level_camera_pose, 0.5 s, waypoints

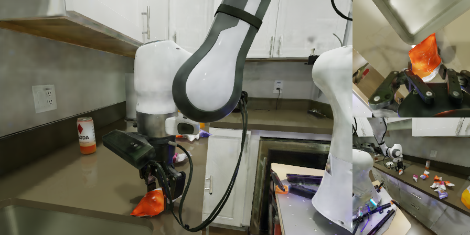R -34 289 398, 1 100 2, -69 0 72, 59. Camera 307, 0 22 98, 100 -2 0
R492572349501600502431500572059

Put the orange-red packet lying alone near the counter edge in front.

R491572349500600500431500572088
